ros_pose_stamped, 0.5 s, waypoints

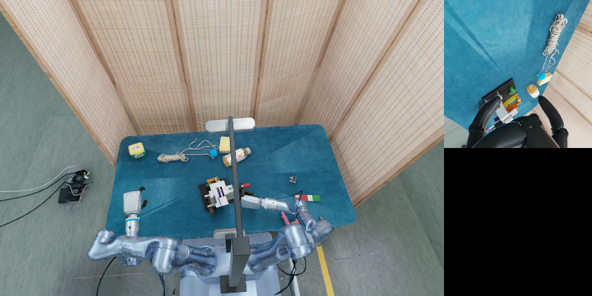R 372 -104 75, 64 13 -76, -23 97 -2, 9, tips -25 101 101, -50 111 130, -52 87 95, -55 85 65, -70 83 53. L 332 409 206, 53 -50 -69, 82 7 57, 50, tips 24 95 124, 45 131 140, 38 76 82, 48 74 63, 62 70 51. Camera -181 36 1406, 54 -2 -84, -6 -100 -1
right_pose: {position: {x: 0.3716, y: -0.1037, z: 0.0747}, orientation: {x: -0.111, y: 0.930, z: 0.029, w: 0.348}}
right_gripper: {position: 0.0093}
right_thumb: {thumb_x: -0.0254, thumb_y: 0.1013, thumb_z: 0.1012}
right_index: {index_x: -0.0497, index_y: 0.1113, index_z: 0.1302}
right_middle: {middle_x: -0.0524, middle_y: 0.0868, middle_z: 0.0949}
right_ring: {ring_x: -0.0551, ring_y: 0.0846, ring_z: 0.0648}
right_little: {little_x: -0.0704, little_y: 0.0827, little_z: 0.0531}
left_pose: {position: {x: 0.3323, y: 0.4088, z: 0.2061}, orientation: {x: 0.680, y: 0.618, z: 0.032, w: 0.393}}
left_gripper: {position: 0.0496}
left_thumb: {thumb_x: 0.0244, thumb_y: 0.0947, thumb_z: 0.1236}
left_index: {index_x: 0.0449, index_y: 0.1311, index_z: 0.1404}
left_middle: {middle_x: 0.0382, middle_y: 0.0758, middle_z: 0.0824}
left_ring: {ring_x: 0.0483, ring_y: 0.0745, ring_z: 0.0632}
left_little: {little_x: 0.0624, little_y: 0.0703, little_z: 0.0512}

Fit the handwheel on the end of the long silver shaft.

right_pose: {position: {x: 0.3699, y: -0.0997, z: 0.0736}, orientation: {x: -0.111, y: 0.931, z: 0.028, w: 0.347}}
right_gripper: {position: 0.0000}
right_thumb: {thumb_x: -0.0258, thumb_y: 0.1012, thumb_z: 0.1018}
right_index: {index_x: -0.0497, index_y: 0.1111, index_z: 0.1302}
left_pose: {position: {x: 0.3324, y: 0.4088, z: 0.2062}, orientation: {x: 0.680, y: 0.618, z: 0.032, w: 0.393}}
left_gripper: {position: 0.0526}
left_thumb: {thumb_x: 0.0242, thumb_y: 0.0952, thumb_z: 0.1229}
left_index: {index_x: 0.0449, index_y: 0.1306, index_z: 0.1403}
left_little: {little_x: 0.0623, little_y: 0.0703, little_z: 0.0511}
